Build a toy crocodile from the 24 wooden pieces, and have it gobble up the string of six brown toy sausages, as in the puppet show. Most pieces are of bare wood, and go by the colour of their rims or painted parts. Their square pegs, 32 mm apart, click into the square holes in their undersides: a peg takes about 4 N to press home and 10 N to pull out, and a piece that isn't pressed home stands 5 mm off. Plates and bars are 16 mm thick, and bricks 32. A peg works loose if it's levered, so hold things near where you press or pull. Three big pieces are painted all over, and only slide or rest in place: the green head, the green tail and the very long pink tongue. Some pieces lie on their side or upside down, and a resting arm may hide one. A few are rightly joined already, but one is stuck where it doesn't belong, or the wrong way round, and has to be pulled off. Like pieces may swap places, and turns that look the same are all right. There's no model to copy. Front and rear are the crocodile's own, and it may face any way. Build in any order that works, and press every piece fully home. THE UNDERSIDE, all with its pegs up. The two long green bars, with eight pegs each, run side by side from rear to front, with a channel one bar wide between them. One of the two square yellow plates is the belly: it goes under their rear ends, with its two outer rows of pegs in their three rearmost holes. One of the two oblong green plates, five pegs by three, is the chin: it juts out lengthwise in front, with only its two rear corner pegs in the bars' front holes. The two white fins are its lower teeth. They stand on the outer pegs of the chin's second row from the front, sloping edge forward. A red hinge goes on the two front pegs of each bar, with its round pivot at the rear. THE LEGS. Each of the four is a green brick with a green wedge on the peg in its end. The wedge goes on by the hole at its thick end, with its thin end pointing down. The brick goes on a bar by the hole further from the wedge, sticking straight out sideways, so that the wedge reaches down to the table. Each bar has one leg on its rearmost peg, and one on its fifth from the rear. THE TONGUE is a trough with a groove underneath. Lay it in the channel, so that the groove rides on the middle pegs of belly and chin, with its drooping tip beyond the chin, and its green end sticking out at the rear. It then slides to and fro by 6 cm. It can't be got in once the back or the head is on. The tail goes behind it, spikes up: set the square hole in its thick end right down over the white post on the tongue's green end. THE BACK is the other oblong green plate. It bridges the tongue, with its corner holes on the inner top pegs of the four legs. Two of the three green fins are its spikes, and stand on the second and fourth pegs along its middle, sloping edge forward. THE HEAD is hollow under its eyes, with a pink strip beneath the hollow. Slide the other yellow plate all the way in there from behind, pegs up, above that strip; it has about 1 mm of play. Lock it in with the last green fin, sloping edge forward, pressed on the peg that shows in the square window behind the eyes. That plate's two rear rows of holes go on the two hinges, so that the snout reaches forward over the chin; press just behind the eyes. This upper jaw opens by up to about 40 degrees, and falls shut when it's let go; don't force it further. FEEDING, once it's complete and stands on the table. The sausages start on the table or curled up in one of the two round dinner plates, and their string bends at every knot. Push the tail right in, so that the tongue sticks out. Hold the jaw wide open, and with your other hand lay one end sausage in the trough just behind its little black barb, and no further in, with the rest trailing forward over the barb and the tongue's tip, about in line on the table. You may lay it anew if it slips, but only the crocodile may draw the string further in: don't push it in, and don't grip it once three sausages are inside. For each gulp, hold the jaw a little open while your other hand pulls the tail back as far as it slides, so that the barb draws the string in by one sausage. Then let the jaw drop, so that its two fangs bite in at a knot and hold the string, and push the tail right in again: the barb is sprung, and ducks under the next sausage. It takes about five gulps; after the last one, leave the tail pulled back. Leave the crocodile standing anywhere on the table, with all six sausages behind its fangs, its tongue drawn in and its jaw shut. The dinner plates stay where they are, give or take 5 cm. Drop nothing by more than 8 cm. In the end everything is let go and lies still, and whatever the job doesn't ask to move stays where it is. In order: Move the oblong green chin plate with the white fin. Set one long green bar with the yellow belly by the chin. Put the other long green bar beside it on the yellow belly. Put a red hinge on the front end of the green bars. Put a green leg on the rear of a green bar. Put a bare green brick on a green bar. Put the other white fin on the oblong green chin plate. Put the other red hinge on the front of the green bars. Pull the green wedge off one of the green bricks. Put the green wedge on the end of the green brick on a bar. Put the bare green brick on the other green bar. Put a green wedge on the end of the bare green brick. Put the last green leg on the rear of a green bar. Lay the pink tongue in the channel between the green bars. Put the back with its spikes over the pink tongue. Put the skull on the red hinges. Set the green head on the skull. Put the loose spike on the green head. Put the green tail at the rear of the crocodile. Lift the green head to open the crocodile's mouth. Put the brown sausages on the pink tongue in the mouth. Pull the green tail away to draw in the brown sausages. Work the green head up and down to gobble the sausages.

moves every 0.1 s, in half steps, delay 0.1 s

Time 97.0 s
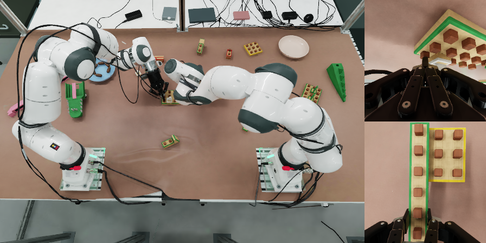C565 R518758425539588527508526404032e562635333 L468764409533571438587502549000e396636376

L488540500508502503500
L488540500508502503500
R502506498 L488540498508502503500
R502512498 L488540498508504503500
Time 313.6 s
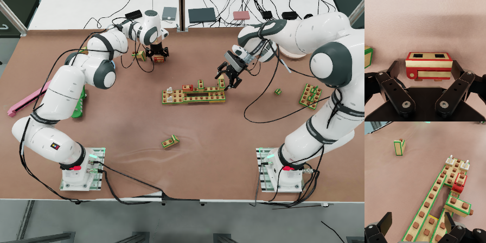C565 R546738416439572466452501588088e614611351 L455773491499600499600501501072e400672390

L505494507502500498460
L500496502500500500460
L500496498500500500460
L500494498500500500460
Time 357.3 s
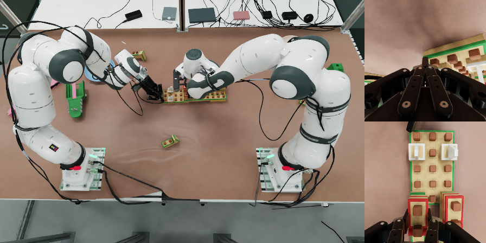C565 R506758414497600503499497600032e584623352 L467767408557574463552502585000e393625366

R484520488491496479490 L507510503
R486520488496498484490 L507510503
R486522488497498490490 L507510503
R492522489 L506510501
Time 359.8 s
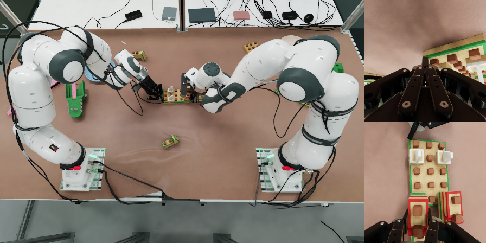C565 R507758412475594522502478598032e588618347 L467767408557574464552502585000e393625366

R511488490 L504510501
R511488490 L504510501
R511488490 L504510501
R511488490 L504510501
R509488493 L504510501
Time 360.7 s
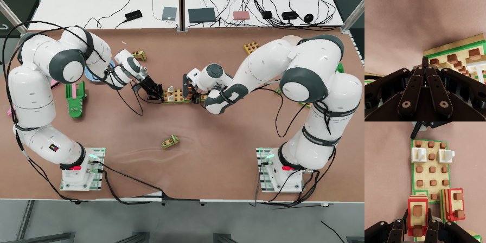C565 R509757410473594523503477597032e589617346 L467767408557574464552502585000e393625366

R498500502 L504510501
L504510501
R498504502 L504510501
R498504502 L504510501
R498504502 L504510501
R498504502 L504510501
R498504502 L504510501
R498504502 L504510501
R498504502 L504510501
R498504502 L504510501
R498504502 L504510501
R498504502 L504510501
R498504502 L504510501
R498504502 L504510501
L504510501
L504510501
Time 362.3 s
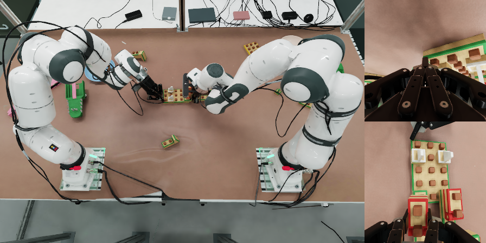C565 R509757410473594523503477597032e590617346 L467767408557574464552502585000e393625366

R496506503 L504510501
R496512503 L504512501
R496516503 L504512501
R496520503 L504510501
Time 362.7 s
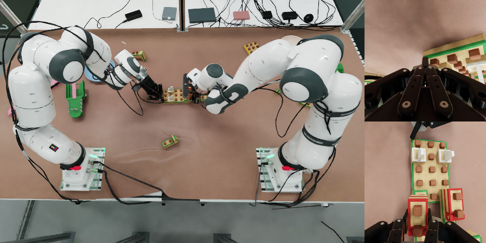C565 R509758410474594522502478597032e589617346 L467767408557574464552502585000e393625366

R494514503 L504510501
R494510503 L504512501
R491510507 L504510501
R486510512 L504510501
R482510517 L504510501
R478510519 L504510501
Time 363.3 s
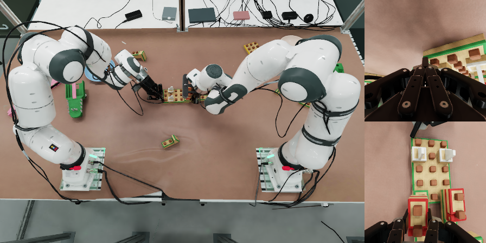C565 R508758411474594522502477597032e588618347 L467767408557574464552502585000e393625366

R478510519 L504512501
R478512519 L504512501
R480514519 L504512501
R480510519 L504512501
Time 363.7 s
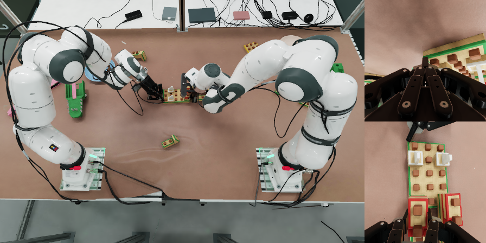C565 R506759412474594523502477597032e587619348 L467767408557574464552502585000e393625366

R482510519 L502510502
R482510519 L502510502
R482510519 L502510502
R482510519487498496490 L502510502
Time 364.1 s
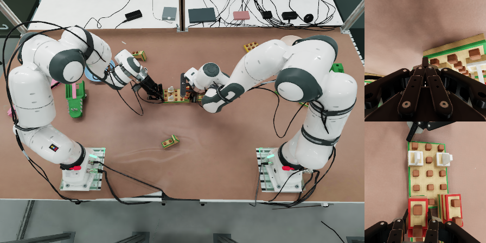C565 R506759413474594522502477597032e588619349 L467767408557574464552502585000e393625366

R484510518475496491490 L502510502
R485512520464492487490 L502510502
R487512520456492486490 L502510502
R488514516467494482490 L502510500
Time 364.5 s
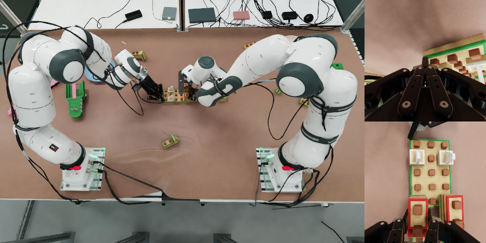C565 R506759413482598509499491600032e589620352 L467767408557574464552502585000e393625366

R487514510479496481490 L502512498
R488518500489498479490 L500510498
R486520488493496477490 L500510498
R488520488497498482490 L500510498
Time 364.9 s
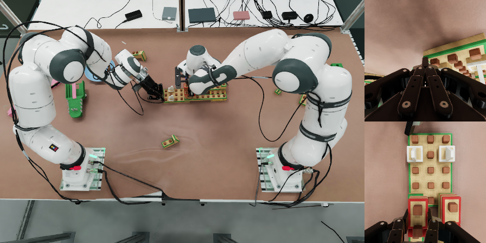C565 R506758416493600501498499600032e588623356 L468767408557574464552502585000e393626367

R490522487498498488490 L500510498
R490522487 L500510498
R492522487 L500510498
R492522487 L500510498
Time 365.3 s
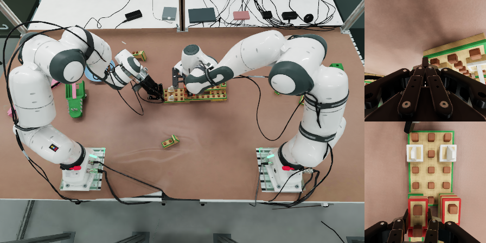C565 R506758416497600501498499600032e586624356 L468767408557574464552502585000e393626367

R492522487 L500510498
R492522487 L500510498
R492522487 L500510498
R492522487 L492482503
R492522487 L485452508
R492522487 L455424512500500500540
R494522487 L423396515500500500540
R494522487 L398386508498500500540
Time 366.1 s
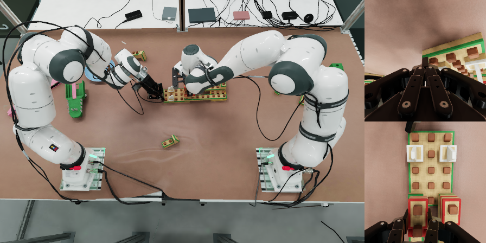C565 R505758416497600501498499600032e586624356 L467764411558573465551500586013e391624365

R494522487 L382388493496502503540
R494522487 L377402473495502505540
R494522487 L400426462495502505540
R496522486 L413436456495502505539
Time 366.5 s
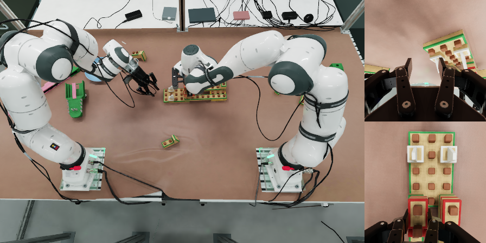C565 R505758416497600501497499600032e585624356 L454753415560573466551499586060e385618361

R496522486 L423444456495502505527
R498522488 L427448458495504505516
R498522488 L430450461495504505500
R498522488 L434452463495504505500
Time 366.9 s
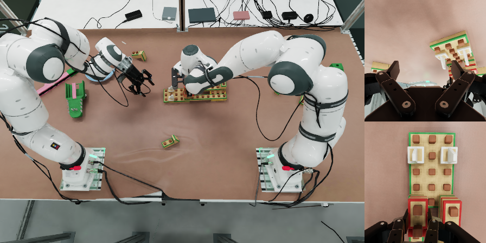C565 R505758416497600501497499600032e585624356 L449749414559573466551499586088e382615358

R500522488 L438456464497504505500
R500522488 L442458464497504505500
R500522488 L446458463497504505500
R500522488 L446458461497504505500
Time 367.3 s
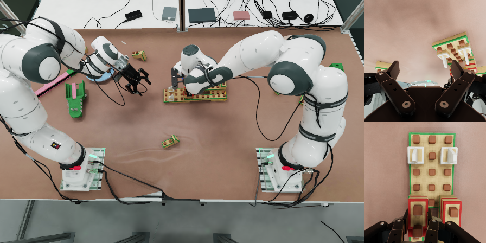C565 R505758416497600501497499600032e585624356 L445748414559573466551499586088e380614356

R500522488 L446458463495504505500
R500522488 L450460463495504505500
R500522488 L456464464495504505500
R500522488 L460468463495502505500
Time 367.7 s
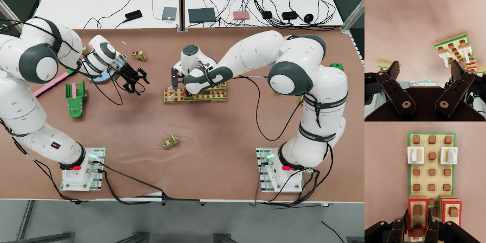C565 R505758416497600501497499600032e585624356 L443746414559573466551499586088e379613355

R500522488 L462470463495502505500
R500522488 L462470463495502505500
R500522488 L465470465497502505500
R500522488 L470468472
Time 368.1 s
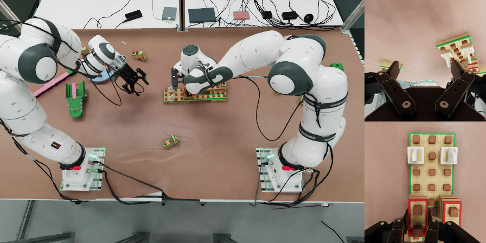C565 R505758416497600501497499600032e585624356 L441746412558573464552501586088e378612354

R500522488 L479468483
R500522488 L491472493
R500522488 L500482500
R500522488 L505492503
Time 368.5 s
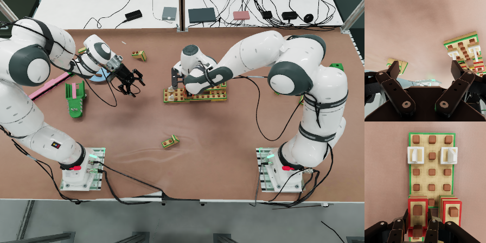C565 R505758416497600501497499600032e585624356 L438742409557574464551502586088e375610350

R500522488 L505502505
R500520488 L505508505
R500522488 L505510505
R500522488 L505510505
R500522488 L505510505
R500520488 L505510505
R500520488 L505508505
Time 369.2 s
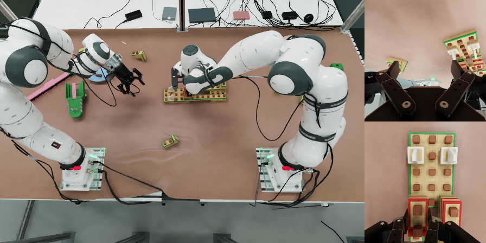C565 R505758416497600501497499600032e585624356 L438741409558574464551501586088e375610349

R500520488 L505508505
R500522488 L505504507
R500520488 L505502507
R500520488 L503500508
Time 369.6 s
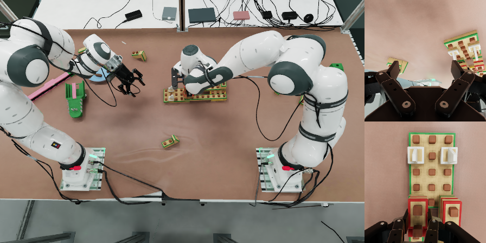C565 R505758416497600501497499600032e585624356 L438742409557574464552502586088e375610350

R500520488 L501500504
R500520488
R500520488
R500520488
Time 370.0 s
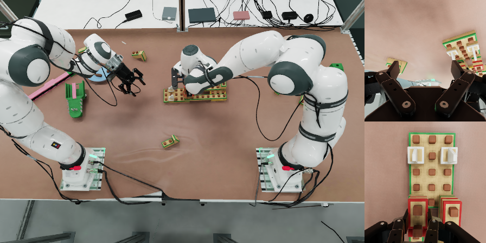C565 R505758416497600501497499600032e585624356 L438742410557574464552502586088e376610351

R501512490
R499502492
R499492496498500500490
R500482498
R503474493507500507490
R507466489512502514490
R510462482520502523490
R520460473524502525490
R530460467523502523490
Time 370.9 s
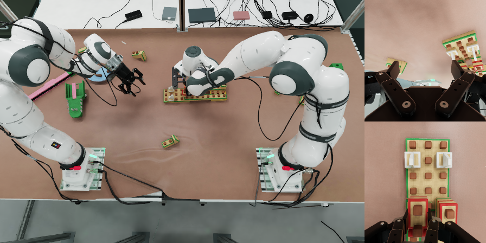C565 R503757417488599508499492600032e587623354 L438742410557574464552502586088e376610351

R531460463521502521490
R529460466519502522490
R528460470519502522490
R526462472517502520490
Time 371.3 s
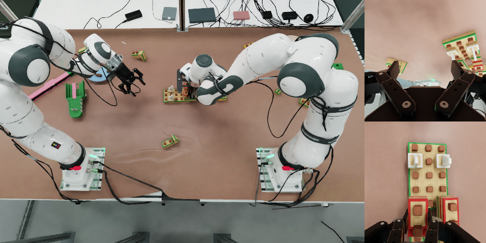C565 R505756414479596518501482598032e590619350 L438742410557574464552501586088e376610351

R523466477512502512490
R519470479505500509490
R514470486503500506490
R511470490
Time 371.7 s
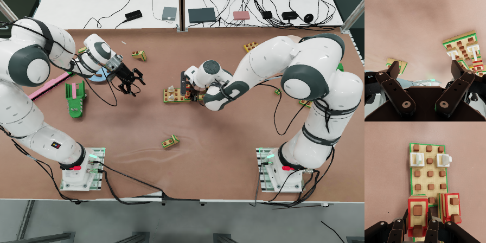C565 R507755412475594522502478598032e591617348 L438743410557574464552501586088e376610351

R509472491
R509472491
R511476490
R509482493
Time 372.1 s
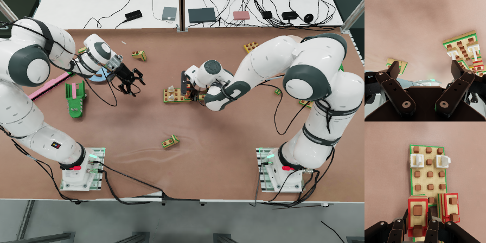C565 R507753412474594523503477597032e592616347 L438743410557574464552501586088e376610351

R507490495
hold
hold
R497506505
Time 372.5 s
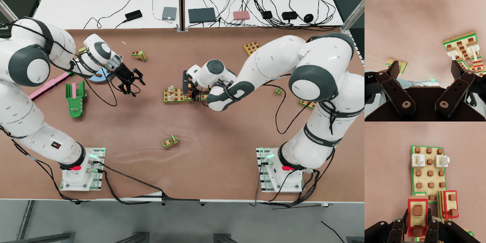C565 R508751410473594523503477597032e594614345 L438743410557574464552501586088e376610351

R495506505
R495506505
R495506505
R495506505
R495506505
R495506505
R494506503
R494504503
R494502503
